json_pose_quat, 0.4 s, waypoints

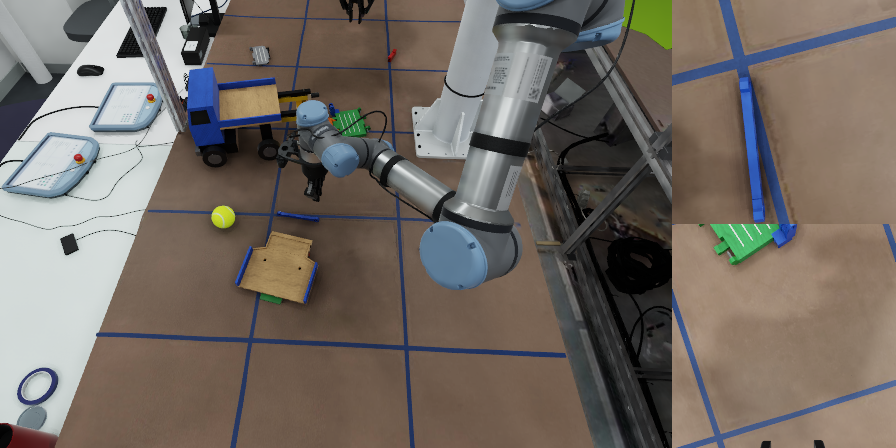R 357 -343 242, 0 0 -100, 95 -32 0, 32. L 463 371 81, 0 -1 -100, -26 -97 1, 21. Camera 379 1118 998, 2 -57 -82, -100 -3 0
{"right": {"position": [0.357, -0.343, 0.242], "rotation": [0.001, -0.812, -0.584, 0.000], "gripper": 0.032}, "left": {"position": [0.463, 0.371, 0.081], "rotation": [0.006, 0.992, -0.129, -0.001], "gripper": 0.021}}

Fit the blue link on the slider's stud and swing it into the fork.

{"right": {"position": [0.358, -0.343, 0.242]}, "left": {"position": [0.471, 0.410, 0.080], "rotation": [0.004, 0.997, -0.080, -0.006], "gripper": 0.022}}
